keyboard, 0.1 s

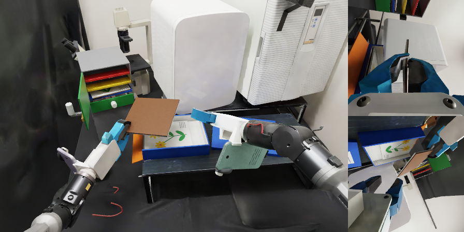R 77 440 582, -55 40 73, -83 -39 -41, 44. L -153 505 615, 31 -18 93, -18 -98 -13, 5. Camera 744, 0 61 79, 100 1 0

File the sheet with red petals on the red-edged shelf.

R> a2 r2 s4 i7 q2 l5 L> d1 r6 w4 k2 e3 j2 x5
